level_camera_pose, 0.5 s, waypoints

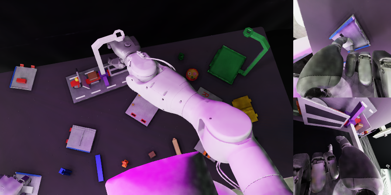R -133 961 468, -43 87 24, -3 25 -97, 31, tips -50 -74 200, -48 -114 200, -28 -77 98, -6 -78 91, 12 -85 82. L -418 1044 -7, 4 100 2, 9 -3 100, 21, tips -45 82 194, -45 112 195, -26 79 99, -6 81 93, 13 87 83. Camera 1059, 0 96 30, 100 0 0
R467740367457587524497525403031t500500500i500500500m500500500r500500500l500500500 L396761248504600502509497600021t500500500i500500500m500500500r500500500l500500500

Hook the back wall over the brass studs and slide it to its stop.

R467739366458588524497525403031 L396759248504600502509497600005
